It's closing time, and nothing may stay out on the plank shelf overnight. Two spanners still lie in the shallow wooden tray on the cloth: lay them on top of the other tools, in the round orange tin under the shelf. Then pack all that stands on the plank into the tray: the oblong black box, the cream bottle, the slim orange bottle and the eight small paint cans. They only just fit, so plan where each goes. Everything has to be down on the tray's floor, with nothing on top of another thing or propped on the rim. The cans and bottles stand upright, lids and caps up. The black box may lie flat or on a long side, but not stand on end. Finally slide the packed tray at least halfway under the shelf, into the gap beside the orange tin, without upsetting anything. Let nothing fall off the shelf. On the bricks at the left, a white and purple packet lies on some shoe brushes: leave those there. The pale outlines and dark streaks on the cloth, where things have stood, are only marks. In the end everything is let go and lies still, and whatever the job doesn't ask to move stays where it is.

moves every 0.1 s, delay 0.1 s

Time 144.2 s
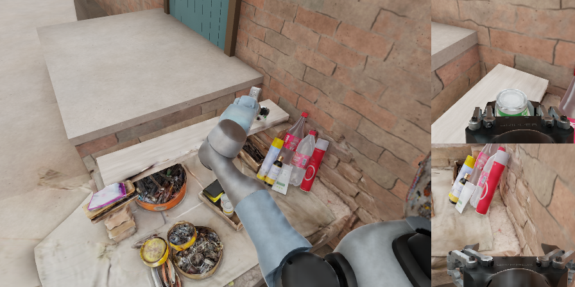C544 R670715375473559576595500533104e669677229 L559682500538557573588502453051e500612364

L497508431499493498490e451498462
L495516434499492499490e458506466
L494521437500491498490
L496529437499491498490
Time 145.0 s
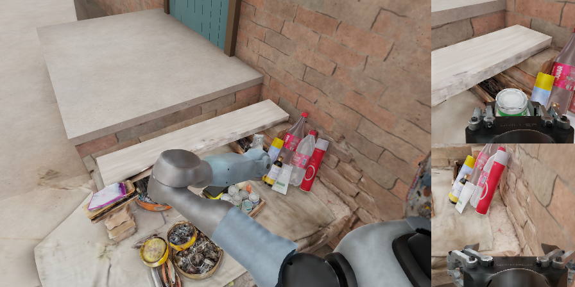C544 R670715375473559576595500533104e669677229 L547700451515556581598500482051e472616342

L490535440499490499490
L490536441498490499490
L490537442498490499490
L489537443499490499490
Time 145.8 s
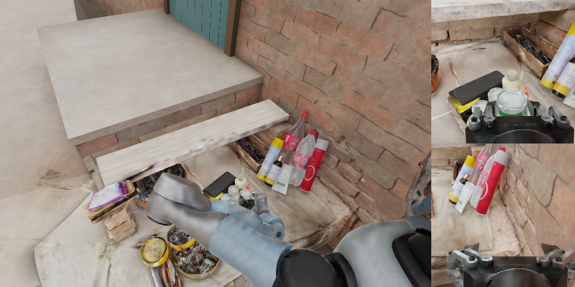C544 R670715375473559576595500533104e669677229 L535727410490557582599499513051e470632339

L493530462498493500490
L496519476499495499490
L498511487
L499505495
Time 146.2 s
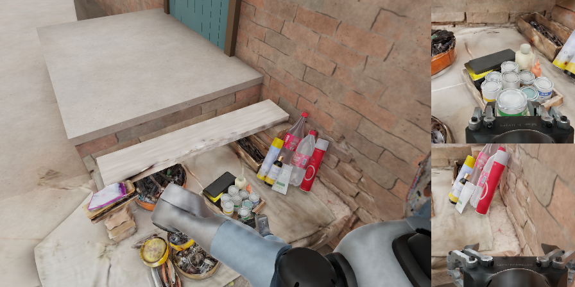C544 R670715375473559576595500533104e669677229 L532739394482558579597498523051e472643340

hold
L500499502
L500499503
L500499503
L500499502
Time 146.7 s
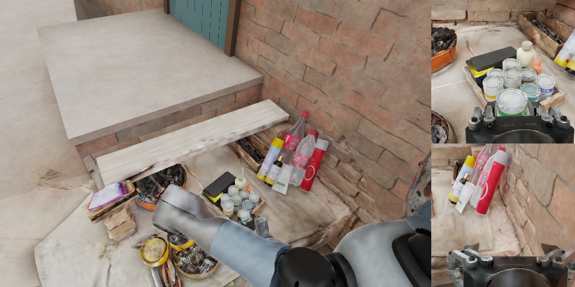C544 R670715375473559576595500533104e669677229 L532740392482558579597499523051e472644339

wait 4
L497505514500499500490
L493510528
L494506523
L494506522501498501490
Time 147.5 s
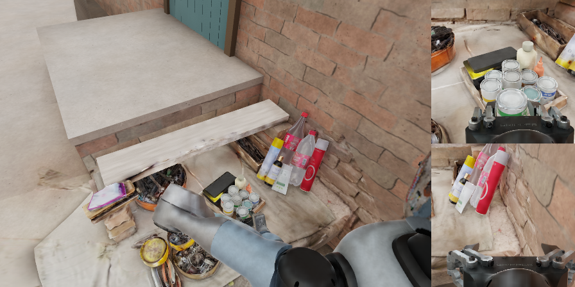C544 R670715375473559576595500533104e669677229 L531742399482558579597498524051e473644340

L496510524
L496507521
L496511511
L499516507
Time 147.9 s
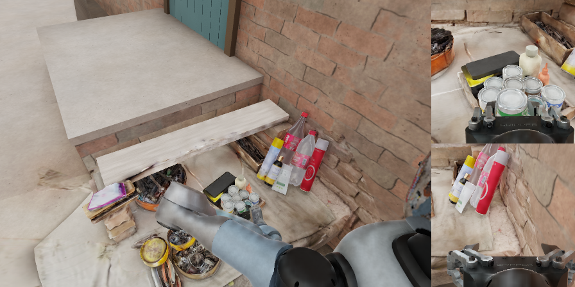C544 R670715375473559576595500533104e669677229 L529745407481558579597498525051e474645342

L499514504
L499512501
L501512499
L501512498
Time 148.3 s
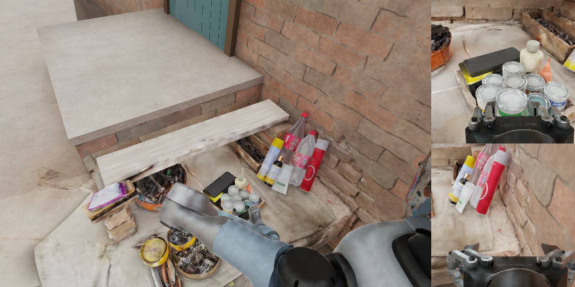C544 R670715375473559576595500533104e669677229 L528750408481558579597498525051e476647343

L501510498
L501506498
L501506498e505500505
L501506499e505500506
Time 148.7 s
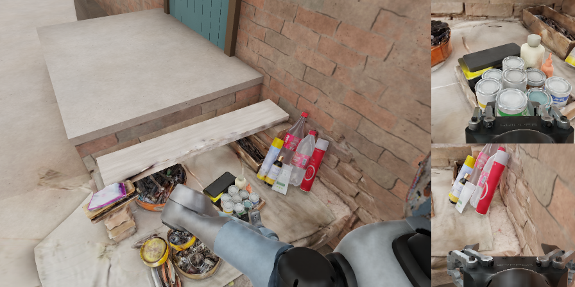C544 R670715375473559576595500533104e669677229 L529753408480558579597498525051e477649343

L500507499
L500506500
L500506498
L500504498
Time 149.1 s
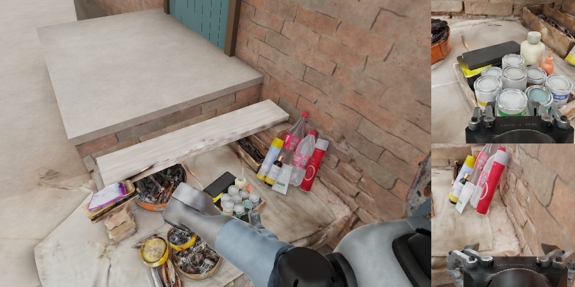C544 R670715375473559576595500533104e669677229 L529755408481558579597498525051e478649345

L500503498
L501503498
L501502498
L500502498
L500502498
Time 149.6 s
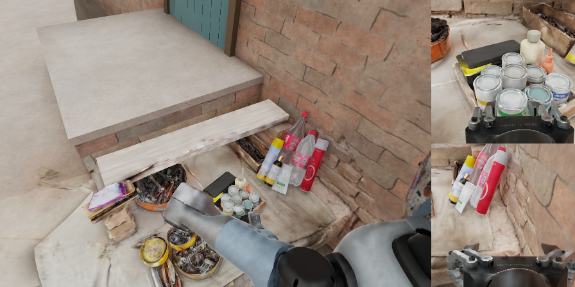C544 R670715375473559576595500533104e669677229 L529755408481558579597498525051e478650345

hold
hold
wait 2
L500500500500499499514
L500500500500499499507
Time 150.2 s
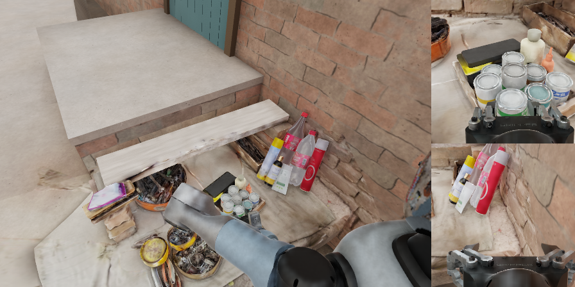C544 R670715375473559576595500533104e669677229 L529756408480558579597498525052e478650345

L500499500500500500505
hold
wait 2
L501495494
L503491488
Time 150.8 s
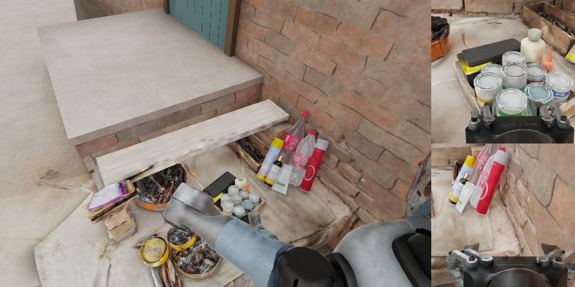C544 R670715375473559576595500533104e669677229 L529755407480558579597498526058e478650345

L509486480499499499500
L513483475497498498500
L521488481489493495519
L525495488482488492519
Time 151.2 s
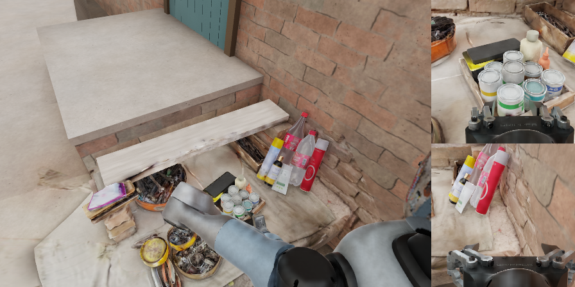C544 R670715375473559576595500533104e669677229 L531751398478563575595499530061e478648345

L531497502482486490529
L529504505481486490518
L522507509485488492520e517491519
L515507509489490494511e516488519
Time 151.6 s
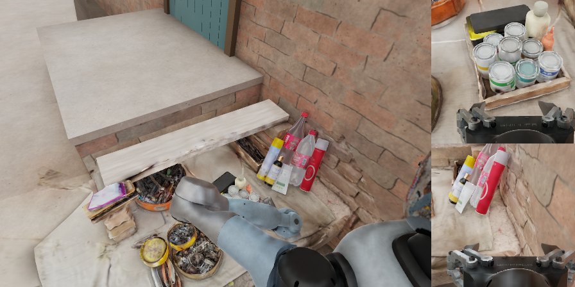C544 R670715375473559576595500533104e669677229 L542753395474584548588499548091e482647350

L507504509493494497510
L504503508496496498505
L503501504e505492507
L503501502e505492506
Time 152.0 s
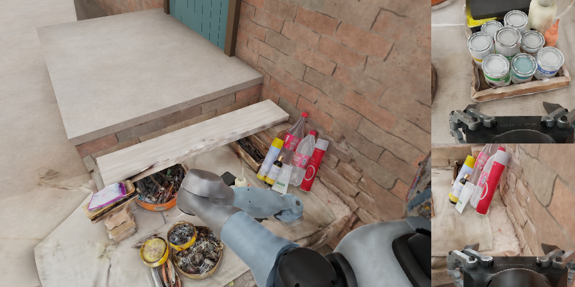C544 R670715375473559576595500533104e669677229 L544755397475589538583500555102e486645354

L500499503
hold
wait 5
L498509501498494498500
L495517503496488497500
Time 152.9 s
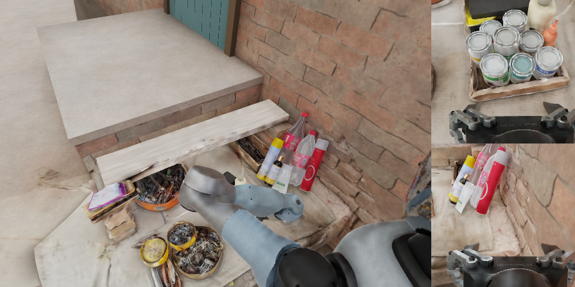C544 R670715375473559576595500533104e669677229 L545756397475590536582500557102e488644355

L494521505497487497500e508507504
L496520505498489497500e508505505
L495517504499495500500
L495517504
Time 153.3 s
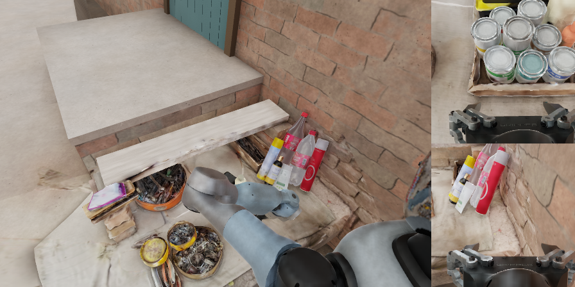C544 R670715375473559576595500533104e669677229 L543763399474592529573499569102e490646356

L496511502
L494505503
L493501504
L491501504500501500500
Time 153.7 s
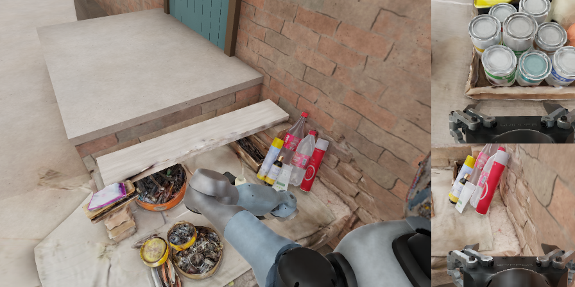C544 R670715375473559576595500533104e669677229 L542767400473592528573500569102e490648356

L490500505
L489500506501501500500
L488500507501502501500
L484499509502502502500
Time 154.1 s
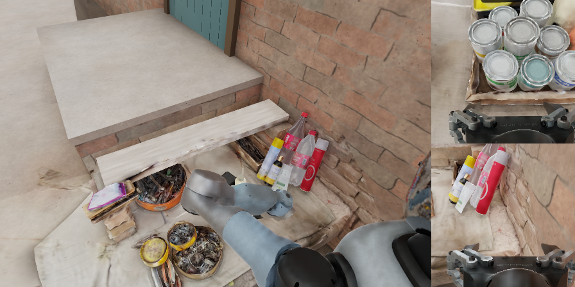C544 R670715375473559576595500533104e669677229 L540767401474592528574500567103e489648355

L480499512503503502500
L479499513503504502500e493488498
L478498514503504503500e494486499
L478497514503504503500
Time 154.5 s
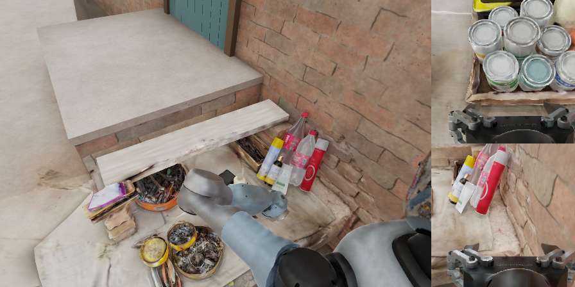C544 R670715375473559576595500533104e669677229 L535768403475592531578500562103e486645354

L478497515503504502500
L478497515503504502500
L478497516504504502500
L478498517504504502500e497487500
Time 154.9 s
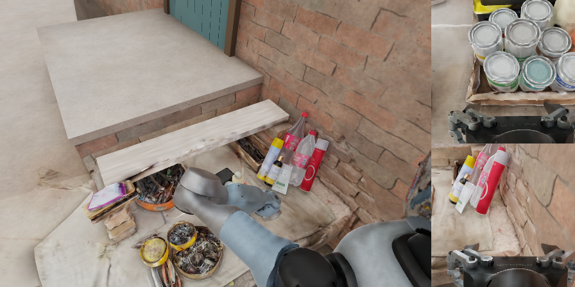C544 R670715375473559576595500533104e669677229 L530768406476591535582500557103e484642353

L479497517503504502500e499486502
L479496517503504503500
L480496518504504503500
L479497518504504502500
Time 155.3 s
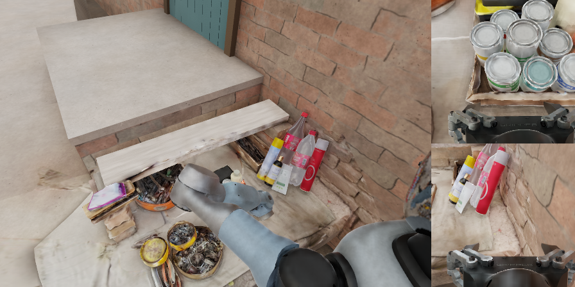C544 R670715375473559576595500533104e669677229 L525768410477590538586500552103e483639353

L480496518504504502500
L480496519504503502500e500489501
L482496519504502502500e502490504
L483495520504502503500
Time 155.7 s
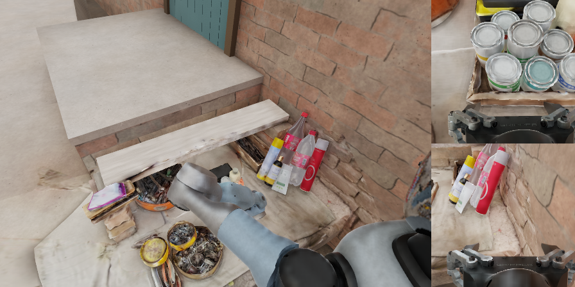C544 R670715375473559576595500533104e669677229 L520769414479588542589499546104e482637352

L484495521504501502500
L486496521504500502500
L486495522504500502500
L486496522504500502500
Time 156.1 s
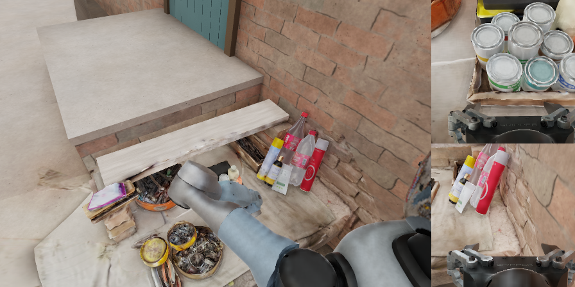C544 R670715375473559576595500533104e669677229 L516769419479587545590500543104e482635353

L486496522504500502500e505496505
L486496522504499502500e506496506
L485495523504499502500
L484494525505499502500
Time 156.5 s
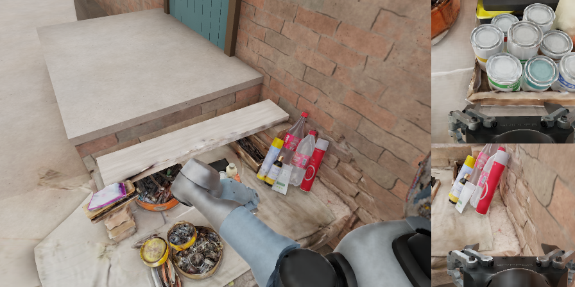C544 R670715375473559576595500533104e669677229 L514769424478586547591500542104e484635355

L485495524505499503500
L486496523504499503500
L486496522504499502500
L485495523504499502500
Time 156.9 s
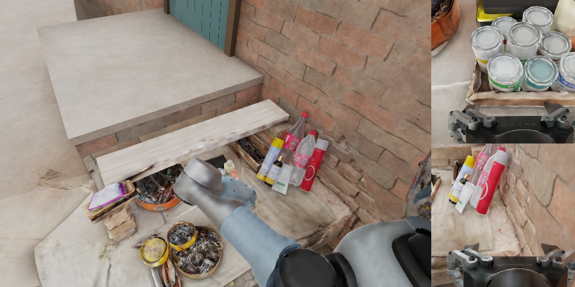C544 R670715375473559576595500533104e669677229 L511769430477584549591500542104e486636356

L485495523504499502500
L486495523504499502500
L486495523505499502500e507500505
L487495523505499502500e507499506
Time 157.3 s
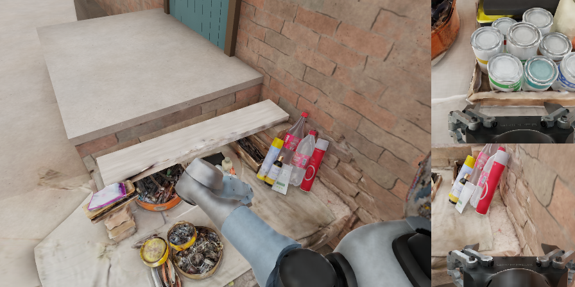C544 R670715375473559576595500533104e669677229 L508769435476582551591500542104e487637356

L486494522504499502500
L486494521504499502500
L491495511
L496496501501499500500
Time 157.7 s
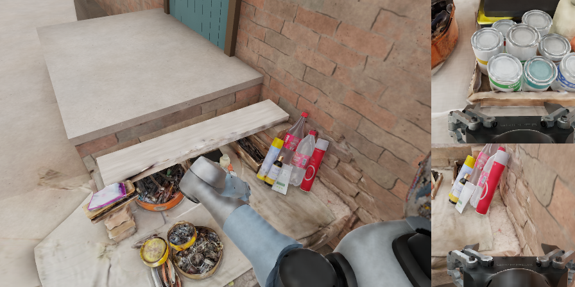C544 R670715375473559576595500533104e669677229 L505769442475580554591500543104e489637358

L498496499
L498497500
L499498501
L499498501
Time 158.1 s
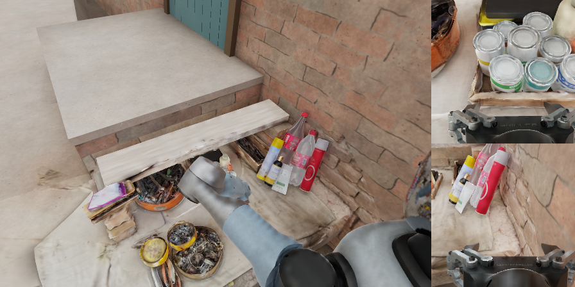C544 R670715375473559576595500533104e669677229 L505768442474580555590500543104e489637358

L499498501
L498499501
L498499500
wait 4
L502498496
L504496491
L509487479500502501500
L513481468500504501500
L514470461500506500500
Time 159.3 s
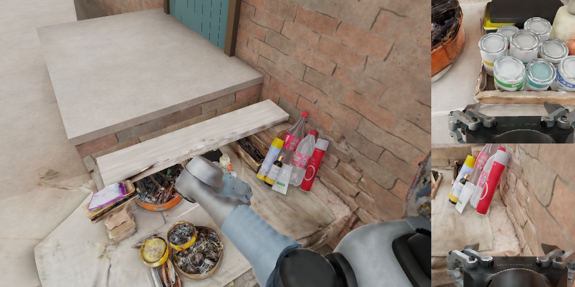C544 R670715375473559576595500533104e669677229 L505765439473578556590500543104e487634357

L513461458501508500500
L512456457502508500500
L513457455501509500500
L512464462501507500500
